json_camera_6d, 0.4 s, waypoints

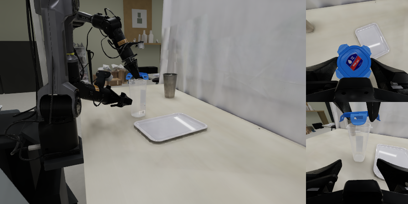R -136 -12 783, 56 15 81, 79 19 -59, 98. L -71 -124 831, 44 86 26, 6 26 -96, 88. Camera 323, 0 -96 -29
{"right": {"position": [-0.136, -0.012, 0.783], "rotation": [0.244, -0.970, 0.016, 0.788, 0.189, -0.586], "gripper": 0.098}, "left": {"position": [-0.071, -0.124, 0.831], "rotation": [0.898, -0.436, -0.063, 0.061, 0.264, -0.963], "gripper": 0.088}}

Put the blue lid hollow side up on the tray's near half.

{"right": {"position": [-0.136, -0.011, 0.783], "rotation": [0.244, -0.970, 0.016, 0.788, 0.189, -0.586], "gripper": 0.099}, "left": {"position": [-0.098, -0.196, 0.801], "rotation": [0.882, -0.352, 0.314, 0.256, -0.203, -0.945], "gripper": 0.083}}
